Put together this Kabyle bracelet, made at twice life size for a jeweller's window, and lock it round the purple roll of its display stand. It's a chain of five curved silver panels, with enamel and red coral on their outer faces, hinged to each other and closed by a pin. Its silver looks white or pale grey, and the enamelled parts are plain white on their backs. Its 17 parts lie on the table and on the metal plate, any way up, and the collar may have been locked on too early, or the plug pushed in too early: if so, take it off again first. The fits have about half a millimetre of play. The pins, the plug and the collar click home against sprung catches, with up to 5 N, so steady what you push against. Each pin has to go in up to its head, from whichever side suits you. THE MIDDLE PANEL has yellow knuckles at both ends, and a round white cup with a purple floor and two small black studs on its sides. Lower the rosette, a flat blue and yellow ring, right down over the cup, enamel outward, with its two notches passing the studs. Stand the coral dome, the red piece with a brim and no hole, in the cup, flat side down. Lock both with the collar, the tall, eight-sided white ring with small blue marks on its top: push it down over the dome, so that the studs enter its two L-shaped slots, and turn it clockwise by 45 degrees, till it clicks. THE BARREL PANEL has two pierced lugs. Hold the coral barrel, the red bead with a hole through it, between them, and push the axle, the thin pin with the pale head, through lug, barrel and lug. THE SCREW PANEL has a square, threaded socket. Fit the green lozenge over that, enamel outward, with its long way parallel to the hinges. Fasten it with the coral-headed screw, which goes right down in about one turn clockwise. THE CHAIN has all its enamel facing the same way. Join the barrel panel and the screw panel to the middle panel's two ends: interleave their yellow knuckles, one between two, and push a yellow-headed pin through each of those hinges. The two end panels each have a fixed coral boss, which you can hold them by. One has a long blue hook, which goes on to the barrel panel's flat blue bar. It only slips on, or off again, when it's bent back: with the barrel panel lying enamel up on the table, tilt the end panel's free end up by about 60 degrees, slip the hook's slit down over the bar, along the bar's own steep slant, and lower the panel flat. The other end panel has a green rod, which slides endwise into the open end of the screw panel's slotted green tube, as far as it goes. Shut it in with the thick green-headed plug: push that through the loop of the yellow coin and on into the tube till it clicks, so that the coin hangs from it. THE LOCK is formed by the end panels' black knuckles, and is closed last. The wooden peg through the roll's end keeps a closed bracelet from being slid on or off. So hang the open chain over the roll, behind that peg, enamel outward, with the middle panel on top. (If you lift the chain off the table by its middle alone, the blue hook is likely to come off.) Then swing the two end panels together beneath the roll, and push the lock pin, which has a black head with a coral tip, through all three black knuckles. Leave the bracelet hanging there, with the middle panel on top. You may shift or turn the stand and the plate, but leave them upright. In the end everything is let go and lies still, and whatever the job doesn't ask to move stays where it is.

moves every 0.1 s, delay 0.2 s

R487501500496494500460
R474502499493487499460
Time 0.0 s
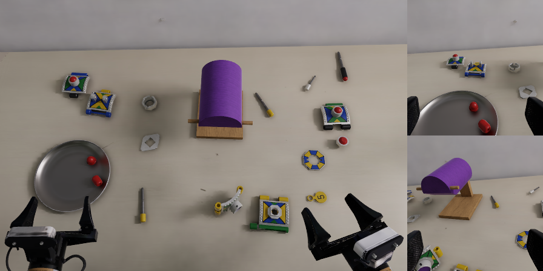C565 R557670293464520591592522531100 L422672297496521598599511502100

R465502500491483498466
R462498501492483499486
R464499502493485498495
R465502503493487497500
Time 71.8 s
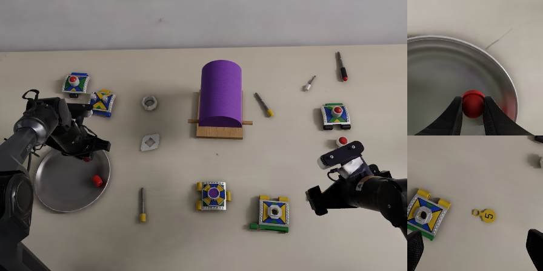C565 R562677304487593535594499535099 L418705334500600500599500489020

L500499500
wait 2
L513495503502504500490
L527489506504509500490
L538485508506512500490
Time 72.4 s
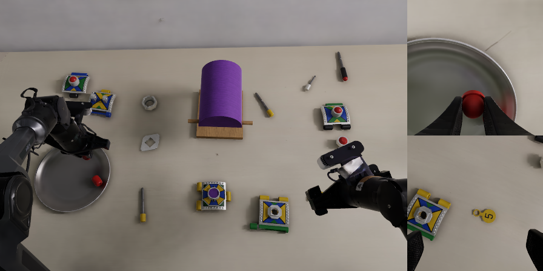C565 R562677304487593535594499535099 L418704335500600500599500489020

L531488507505510500490
L532487505504510500490
L534486504505511500490
L541484503505513500490
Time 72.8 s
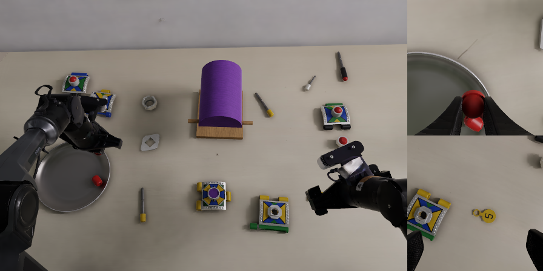C565 R562677304487593535594499535099 L428700337500600506597501478020

L531488502504510500490
L531488500504510499490
L534486498504511499490
L541484497505513499490
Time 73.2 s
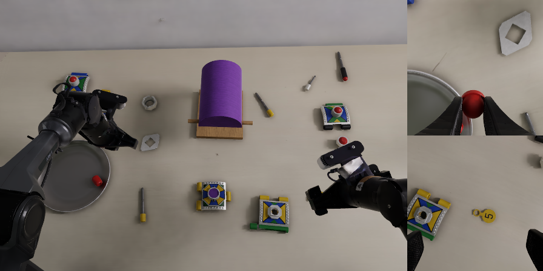C565 R562677304487593535594499535099 L439695337502599511594502466020

L532487497504510499490
L532489495503510499490
L535490492503511499490
L542489490503513499490
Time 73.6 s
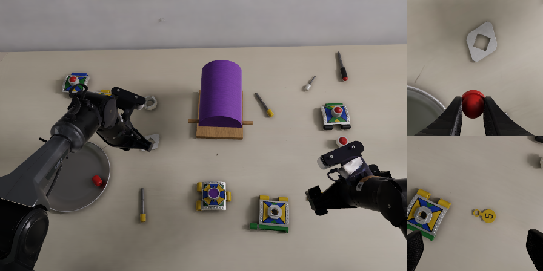C565 R562677304487593535594499535099 L450691336504599515589503455020

L532492492502510499490
L532496491500510500490
L536500489499511501490
L542502486498513501490
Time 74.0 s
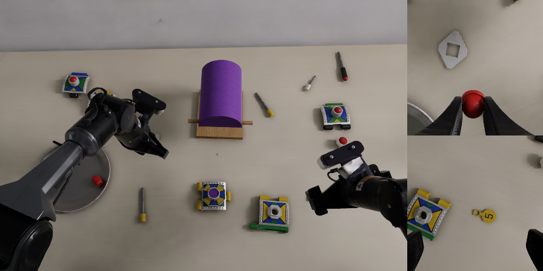C565 R562677304487593535594499535099 L461688333506599516583504445020

L532505489498510501490
L530511487496510502490
L532514484495511503490
L538516481494513504490
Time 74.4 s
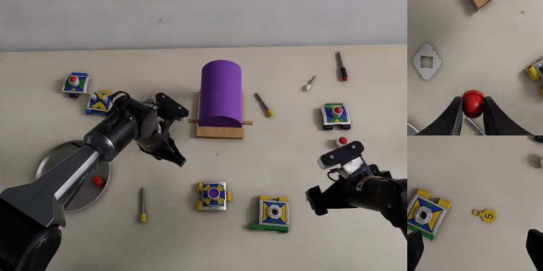C565 R562677304487593535594499535099 L472687329508599514576503435020

L529514485495510503490
L528514483495509503490
L530514479495510504490
L535516475494512505490
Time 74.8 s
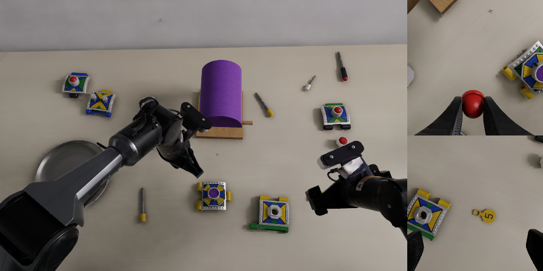C565 R562677304487593535594499535099 L482690324507599510568503426020

L527514480495510504490
L524514479495510504490
L523514478496509504490
L524514477496510504490
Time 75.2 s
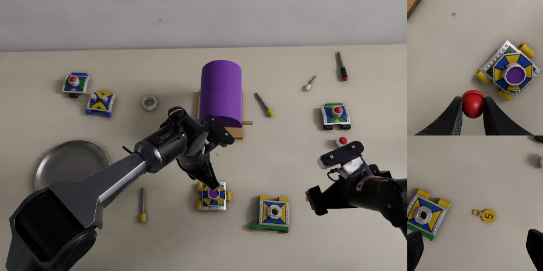C565 R562677304487593535594499535099 L491693318504600505559502419020

L522514478496509504490
L516512483497507503490
L510514489498504502490
L506516493498503502490
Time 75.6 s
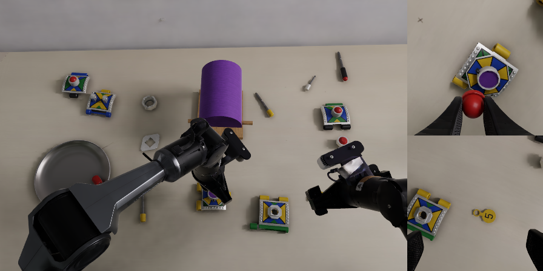C565 R562677304487593535594499535099 L498695311501600502550501414020

L504517495
L503517495
L504516496
L503517496
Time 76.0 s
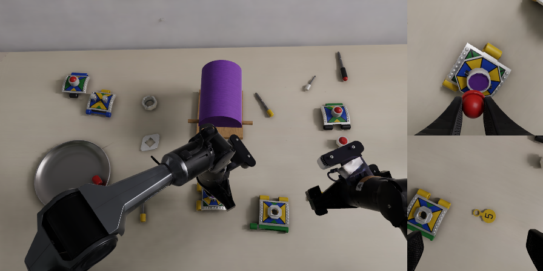C565 R562677304487593535594499535099 L499698309499600500549501413020

L502518495498502501490
L501517495
L501514495
L501512495
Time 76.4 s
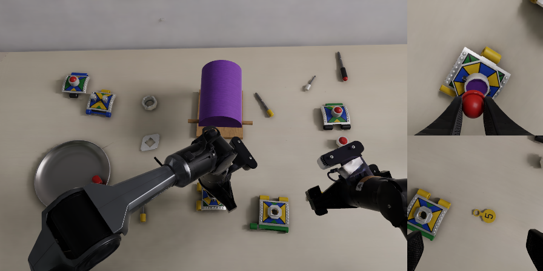C565 R562677304487593535594499535099 L500700309499600500548501412020

L501510495
L500510495
L500510495
L500508496
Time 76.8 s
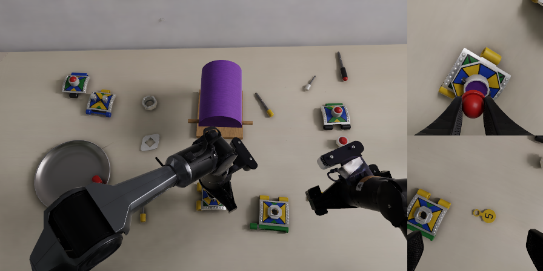C565 R562677304487593535594499535099 L500701309499600500548501412020

L501505497
L501502499
hold
hold
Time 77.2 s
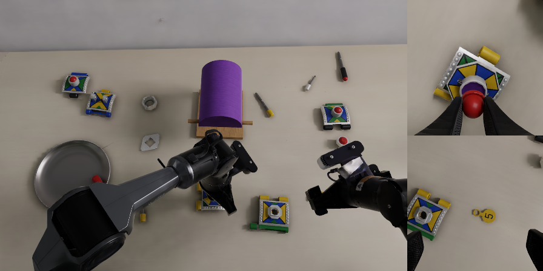C565 R562677304487593535594499535099 L500703308498600499547500412020

hold
L500502501499499503490
L501505501498499506490
L501504501499499505490
L500500501500499503490
L499497503
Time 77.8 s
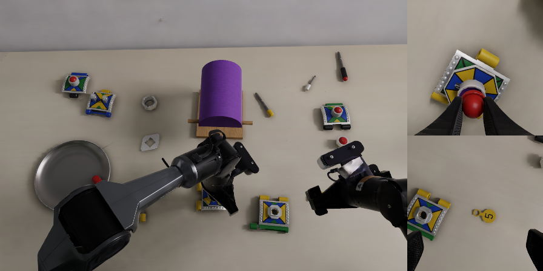C565 R562677304487593535594499535099 L501705308496600497547499412020

L499497503
L499497503
L499497503
L499497502
L499498502
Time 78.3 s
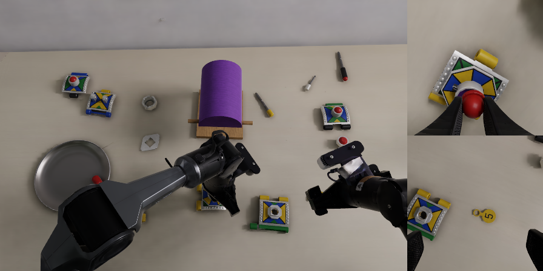C565 R562677304487593535594499535099 L501705308495600497548500412020

L499498501
hold
hold
hold
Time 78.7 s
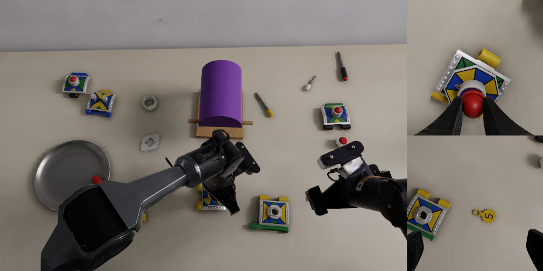C565 R562677304487593535594499535099 L501705308494600497548500412020

L499499501500500501490
L499498502
L499498501
hold
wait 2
